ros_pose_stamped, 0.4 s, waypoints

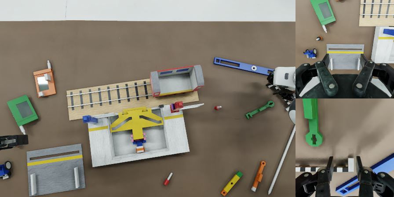R 629 -529 27, 5 -9 -99, 83 56 -1, 41. L 417 402 259, 0 0 -100, 15 -99 0, 73. Camera 454 15 873, 15 -1 -99, 0 -100 1
right_pose: {position: {x: 0.6286, y: -0.5290, z: 0.0272}, orientation: {x: 0.467, y: 0.883, z: -0.029, w: 0.042}}
right_gripper: {position: 0.0411}
left_pose: {position: {x: 0.4169, y: 0.4020, z: 0.2587}, orientation: {x: -0.997, y: -0.078, z: 0.000, w: 0.001}}
left_gripper: {position: 0.0731}

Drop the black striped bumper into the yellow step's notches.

right_pose: {position: {x: 0.6388, y: -0.5213, z: 0.0164}, orientation: {x: 0.470, y: 0.882, z: -0.017, w: 0.039}}
right_gripper: {position: 0.0414}
left_pose: {position: {x: 0.4167, y: 0.4016, z: 0.2593}, orientation: {x: -0.997, y: -0.076, z: 0.005, w: -0.001}}
left_gripper: {position: 0.0733}
